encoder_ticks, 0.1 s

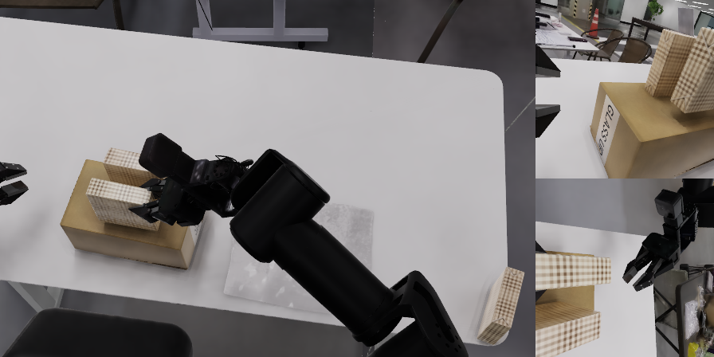R joints -47 -22 53 -107 -24 53 43, 415 118 200, 1 79 -62, 100 -2 0, 23. L joints 5 53 4 -78 -26 -48 -23, 445 364 134, 69 -60 -41, -50 1 -87, 27. Camera -26 -171 1201, 46 9 -88, 19 -98 0
1513,1801,2654,831,1775,2646,2536,23,2106,2647,2092,1157,1750,1503,1784,27

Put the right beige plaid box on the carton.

1518,1803,2662,848,1782,2630,2535,18,2106,2647,2092,1157,1750,1503,1784,26
